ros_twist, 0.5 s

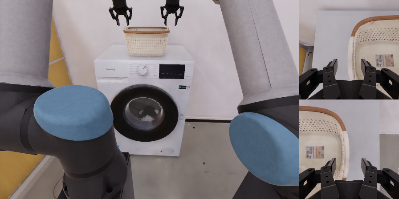R 817 28 1043, 28 0 -96, 0 -100 0, 49. L 814 325 1040, 44 1 -90, 1 -100 0, 47. Camera -211 109 1114, 85 4 -52, 5 -100 0

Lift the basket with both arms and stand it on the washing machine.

right_twist: {linear: {x: -0.130, y: 0.000, z: 0.079}, angular: {x: 0.00, y: 0.00, z: 0.00}}
right_gripper: {position: 0.085}
left_twist: {linear: {x: -0.140, y: -0.001, z: 0.074}, angular: {x: 0.00, y: 0.00, z: 0.01}}
left_gripper: {position: 0.085}
